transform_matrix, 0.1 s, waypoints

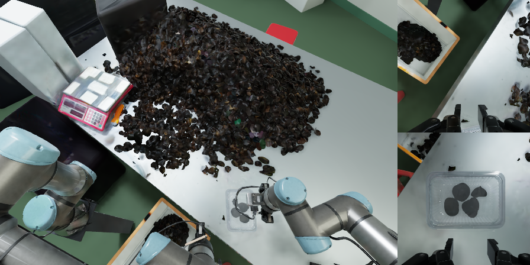R 224 -233 139, 0 0 -100, 98 20 0, 50. L 68 -18 187, 37 8 -93, 90 20 38, 27. Camera 58 -15 1018, 44 10 -89, 23 -97 0
right matrix: -0.204 0.979 -0.001 0.224 0.979 0.204 -0.004 -0.233 -0.003 -0.002 -1.000 0.139; gripper: 0.050
left matrix: -0.219 0.903 0.369 0.068 0.976 0.202 0.084 -0.018 0.001 0.378 -0.926 0.187; gripper: 0.027

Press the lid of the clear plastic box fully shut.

right matrix: -0.205 0.979 0.001 0.239 0.979 0.205 -0.005 -0.307 -0.005 0.000 -1.000 0.167
left matrix: -0.220 0.903 0.369 0.067 0.976 0.203 0.085 -0.018 0.002 0.378 -0.926 0.187; gripper: 0.026
